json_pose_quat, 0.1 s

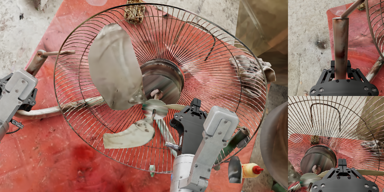R 618 -81 296, 93 -7 -37, -4 -100 7, 0. L 603 265 140, 85 -11 -51, -24 -95 -18, 23. Camera 389 162 918, 32 -20 -93, 23 -93 28
{"right": {"position": [0.618, -0.081, 0.296], "rotation": [0.041, 0.829, 0.002, 0.558], "gripper": 0.000}, "left": {"position": [0.603, 0.265, 0.140], "rotation": [0.021, -0.856, 0.150, -0.494], "gripper": 0.023}}

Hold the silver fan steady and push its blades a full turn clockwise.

{"right": {"position": [0.595, -0.097, 0.256], "rotation": [0.042, 0.833, 0.002, 0.552]}, "left": {"position": [0.604, 0.265, 0.140], "gripper": 0.000}}
